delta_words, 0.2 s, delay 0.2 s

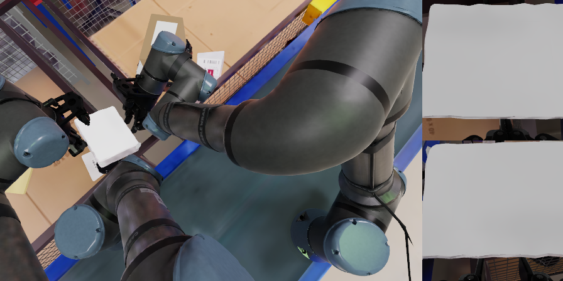R -284 680 247, -55 69 -47, -61 5 79, 40. L -392 619 168, 0 100 -5, 62 -4 -78, 0. Camera 1147, -2 96 28, 100 2 0

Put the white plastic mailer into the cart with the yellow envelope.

R left 42 up 4 near 5 tipnear 1 ccw 3 tipleft 2 close 1 L left 28 up 1 near 3 tipnear 1 ccw 3 tipleft 1 close 1
